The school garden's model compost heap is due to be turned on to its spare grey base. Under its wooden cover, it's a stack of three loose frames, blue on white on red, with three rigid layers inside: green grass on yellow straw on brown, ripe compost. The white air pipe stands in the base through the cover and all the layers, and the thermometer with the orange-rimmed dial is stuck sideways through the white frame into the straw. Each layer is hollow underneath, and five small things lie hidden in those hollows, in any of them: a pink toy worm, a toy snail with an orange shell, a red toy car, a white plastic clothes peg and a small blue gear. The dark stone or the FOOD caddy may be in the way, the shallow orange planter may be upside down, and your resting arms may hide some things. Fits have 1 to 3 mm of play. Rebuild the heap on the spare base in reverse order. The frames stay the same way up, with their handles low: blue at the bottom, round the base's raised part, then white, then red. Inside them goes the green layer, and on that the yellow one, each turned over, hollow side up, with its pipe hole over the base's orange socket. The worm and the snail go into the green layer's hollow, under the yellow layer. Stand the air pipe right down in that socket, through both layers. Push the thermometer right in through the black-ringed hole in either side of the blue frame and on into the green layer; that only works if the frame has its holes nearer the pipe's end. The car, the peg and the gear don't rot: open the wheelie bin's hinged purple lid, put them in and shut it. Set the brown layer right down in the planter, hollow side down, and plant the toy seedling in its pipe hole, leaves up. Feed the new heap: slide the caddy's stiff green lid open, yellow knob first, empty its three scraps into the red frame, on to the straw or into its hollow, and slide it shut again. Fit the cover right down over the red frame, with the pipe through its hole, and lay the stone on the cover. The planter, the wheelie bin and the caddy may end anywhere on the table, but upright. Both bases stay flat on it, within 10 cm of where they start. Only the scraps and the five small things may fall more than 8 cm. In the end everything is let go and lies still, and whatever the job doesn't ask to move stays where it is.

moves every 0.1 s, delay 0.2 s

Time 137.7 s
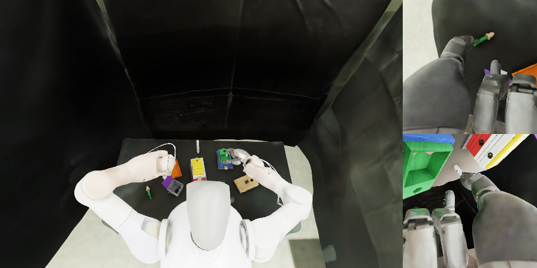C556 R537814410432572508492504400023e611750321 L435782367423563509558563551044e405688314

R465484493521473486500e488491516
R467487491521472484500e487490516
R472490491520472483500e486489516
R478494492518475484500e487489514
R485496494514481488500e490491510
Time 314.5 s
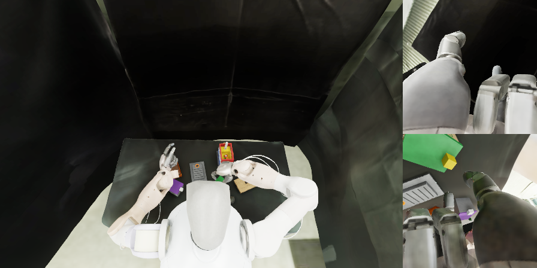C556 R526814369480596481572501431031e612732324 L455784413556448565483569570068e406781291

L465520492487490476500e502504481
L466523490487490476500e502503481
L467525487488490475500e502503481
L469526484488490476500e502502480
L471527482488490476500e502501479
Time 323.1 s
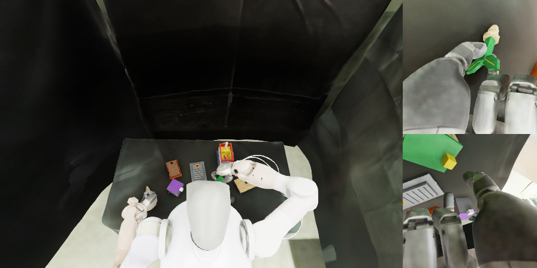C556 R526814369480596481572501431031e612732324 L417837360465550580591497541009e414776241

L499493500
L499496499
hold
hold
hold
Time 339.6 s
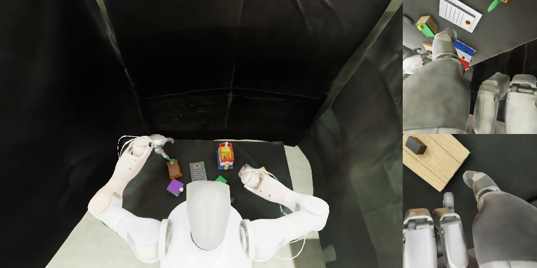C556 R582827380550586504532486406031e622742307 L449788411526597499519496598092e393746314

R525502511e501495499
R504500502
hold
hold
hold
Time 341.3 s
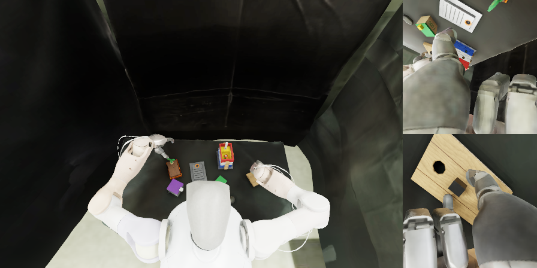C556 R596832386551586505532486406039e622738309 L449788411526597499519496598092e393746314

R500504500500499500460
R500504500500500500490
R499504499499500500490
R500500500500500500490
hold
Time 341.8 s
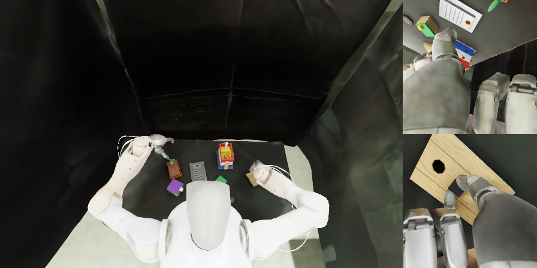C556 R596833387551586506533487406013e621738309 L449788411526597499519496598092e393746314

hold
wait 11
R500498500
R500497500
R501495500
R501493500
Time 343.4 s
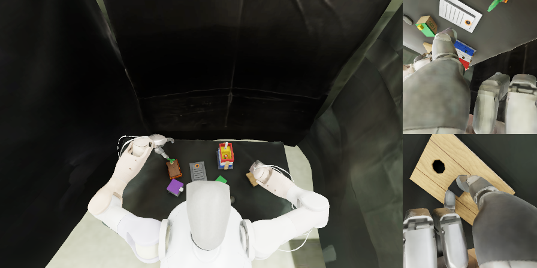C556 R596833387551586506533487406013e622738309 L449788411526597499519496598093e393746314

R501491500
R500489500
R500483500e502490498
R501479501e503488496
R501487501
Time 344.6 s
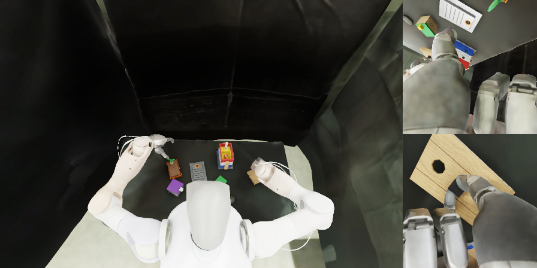C556 R596823387550586506534487407013e622732308 L449788411526597499519496598093e393746314

R458454528501482509490e491476516
R456442527502479508490e490468514
R460435523502478506490e488463511
R468434516502478503490e488462506
R478438510502481501490e489464501
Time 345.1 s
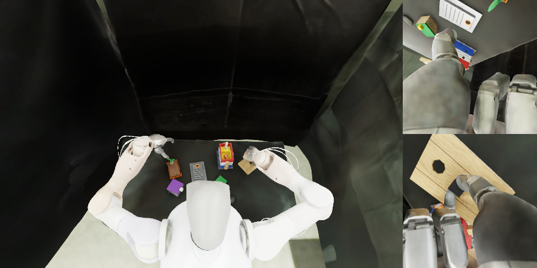C556 R576798400533592521564495423013e619720313 L449788411526597499519496598093e393746314

R486450505502485499490e491470498
R493470502502491499490e495482498
R498489501501497500490e498494499
hold
hold
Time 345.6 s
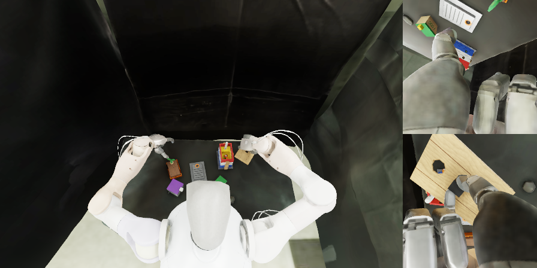C556 R570777404527591531580497439013e614707314 L449788411526597499519496598093e393746314

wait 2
R497501503500498499490e497498504
R490505511501492497490e488495514
R481511520503485495490e477493525
R471517525503479494490e466494534
R462519525503475493490e459497537
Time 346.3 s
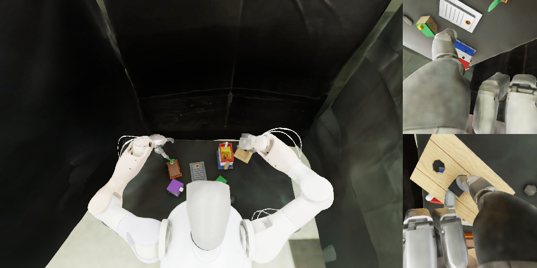C556 R566779409526590536586495449013e608706320 L449788411526597499519496598093e393746314

R456521521503473493490e455501536
R455521515502474494490e456504531
R462517509501479495490e464506523
R475511503500486497490e477505513
R490505500500495499490e491502505
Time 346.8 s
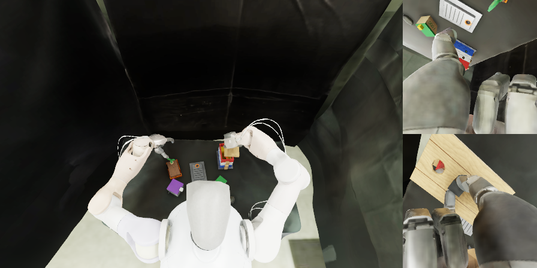C556 R545789420516585549599486492013e591706336 L449788411526597499519496598093e393746314

hold
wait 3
R500501500
R500503500500499501490
R500506500
R501508500e488494502
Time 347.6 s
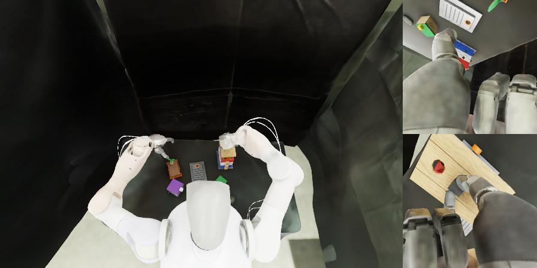C556 R543791421514585550599485497013e586706339 L449788411526597499519496598093e393746314

R500509500e485492503
R499507501
R500508500
R500509499
R500508500e491498503
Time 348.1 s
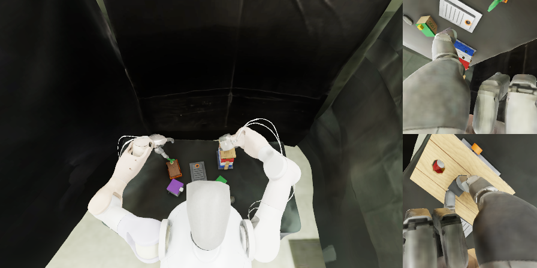C556 R543795421514585550599486497013e582706340 L449788411526597499519496598093e393746314

R500508500e489498503
R500509499
R500509499
R500507499
R500505501
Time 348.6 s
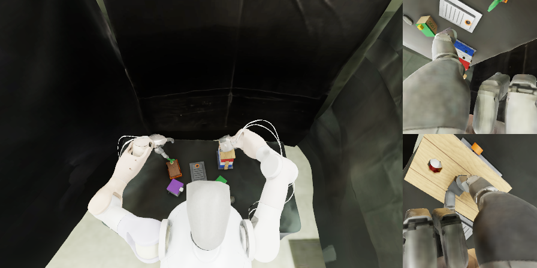C556 R543800421514585550599486497013e579706341 L449788411526597499519496598093e393746314

R500506501e491499502
R500506500e490498502
R499504499
R500505500
R500505500
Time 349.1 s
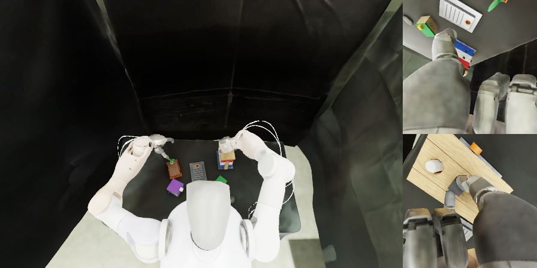C556 R543802421514585550599486497013e577707343 L449788411526597499519496598093e393746314

R500504500
R500503500
R500504500
R500504500
R500504500e494500502
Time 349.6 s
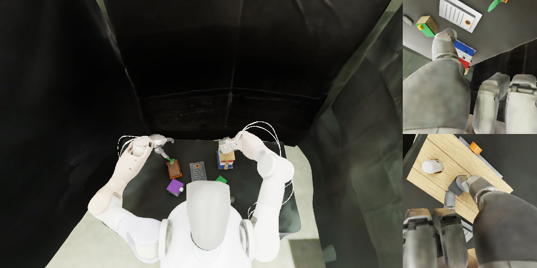C556 R543804421514585550599486497013e577708343 L449788411526597499519496598093e393746314

R500503500e494499501
R499503501
R500503501
R500504500
R500505500
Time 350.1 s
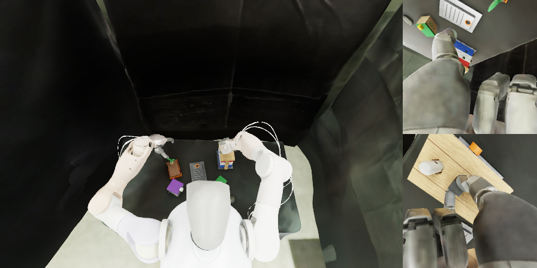C556 R543806421514585550599486497013e575709344 L449788411526597499519496598093e393746314

R500504499
R500502499
hold
R500501499
R500501499
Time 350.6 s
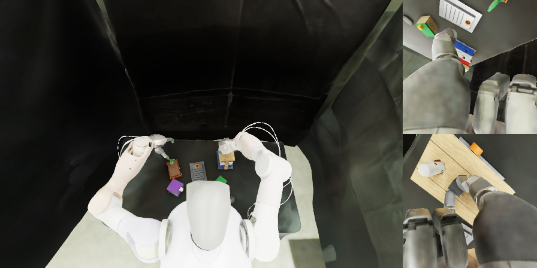C556 R543807422513585551599486497013e575709344 L449788411526597499519496598093e393746314

R500502499
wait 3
R500500499500500500514
R500498500500500500507
R500498500500500500510
R500497501500500500508
R500496502500500500513
R500496502500500500510
R500495501
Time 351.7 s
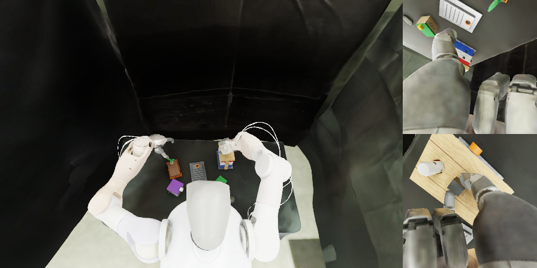C556 R543806422514585550599486497027e575709344 L449788411526597499519496598093e393746314

R500494501
R500492501
R500490500
R500485500
R500482501
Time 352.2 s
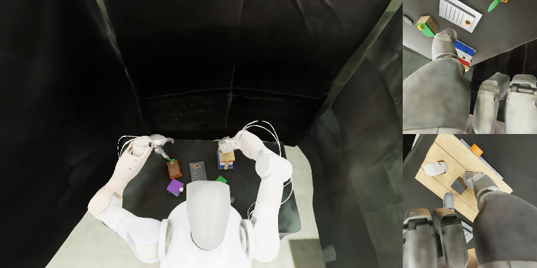C556 R543803422514585550599485498031e575707343 L449788411526597499519496598093e393746314

R500478501
R500476501
R500486501
R500496501e496496499
Re495498500
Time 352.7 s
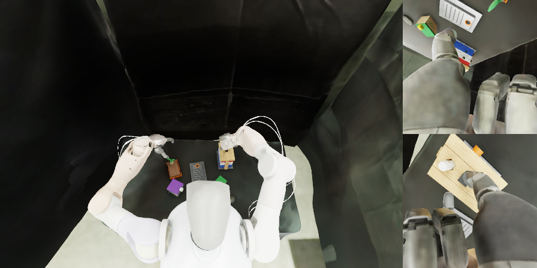C556 R543793422514585550599486498031e576702341 L449788411526597499519496598093e393746314

hold
hold
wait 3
R501502497499502501500e504501499
R504509488496506504500e515504498
R507517478492511506500e528508495
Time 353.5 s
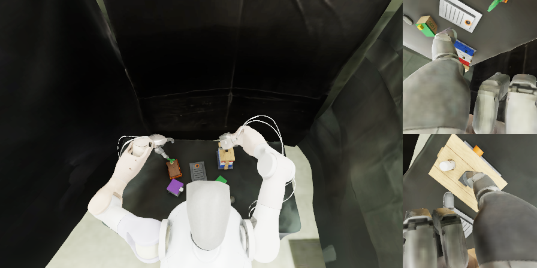C556 R543793422514586550599486497031e578702340 L449788411526597499519496598093e393746314

R508521469489515508500e539513491
R507517462488517509500e546515486
R505511458488518510500e550518479
R503502458489518510500e550520474
R504495461490516508500e546521471
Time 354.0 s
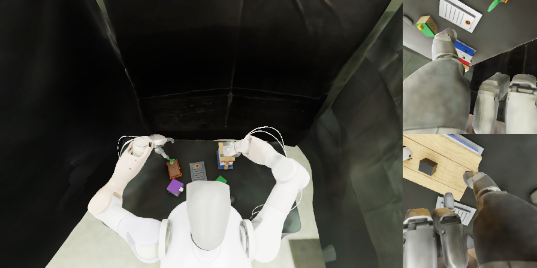C556 R545802403510595529596499471031e595708333 L449788411526597499519496598093e393746314

R505489465492513507500e540520470
R505488471494511505500e532517471
R505489479497508503500e523514477
R504493488498505501500e513508485
R502497495e505503494
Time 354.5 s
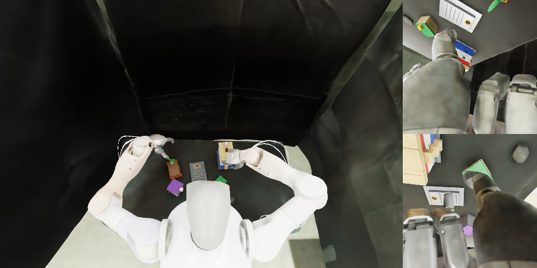C556 R545797386504599515586505449031e614717320 L449788411526597499519496598093e393746314

hold
hold
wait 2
R501506497500501501500e502503498
R502521489499505502500e505510496
R503539477496509503500e508517492
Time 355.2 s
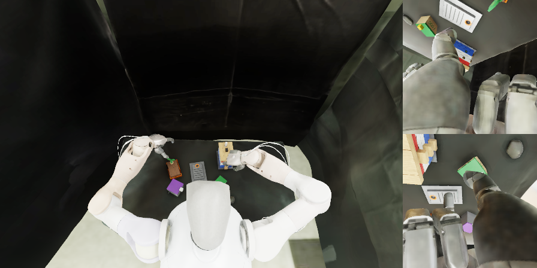C556 R546797384503599514585505447031e617720316 L449788411526597499519496598093e393746314

R504551466495513503500e510522488
R506555456494516503500e512524484
R507552450494518503500e512523480
R508544449494518502500e511520479
R508535451494515501500e509516479
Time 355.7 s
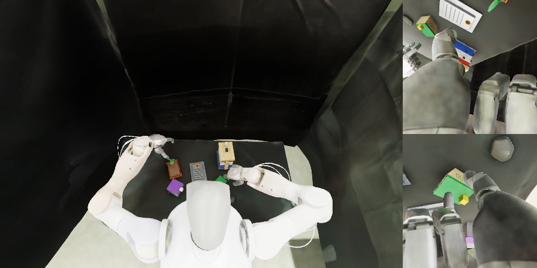C556 R547822364500600505568504427031e621729310 L449788411526597499519496598093e393746314

R506524461496512500500e507511484
R504513477497508500500e504506490
R502505491499503500500e501503496
R500501498
hold
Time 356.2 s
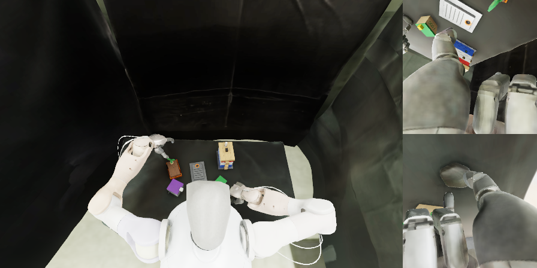C556 R549833347500600499553499415031e625735302 L449788411526597499519496598093e393746314

hold
hold
R501502501500500500537
R503504502500500500537
R504504502500499500516
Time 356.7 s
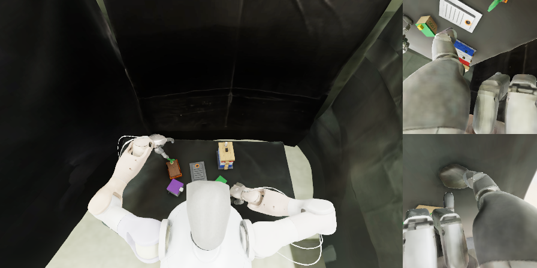C556 R549834347500600499552499415050e625735302 L449788411526597499519496598093e393746314

R503504501
R501503501
R500503500
R500504500
R500504500
